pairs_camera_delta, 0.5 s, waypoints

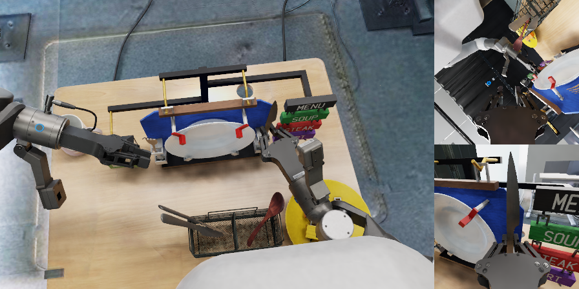R 113 -36 814, -44 -79 42, 90 -42 16, 13. L -130 25 636, 93 29 22, -11 -34 93, 25. Camera 912, 0 -36 -93

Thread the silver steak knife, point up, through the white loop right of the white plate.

R: position x=+0 y=+4 z=+9 grip=-13 | L: position x=+0 y=+0 z=+0 rotation rx=+0.1 ry=-0.1 rz=-0.1 grip=+1
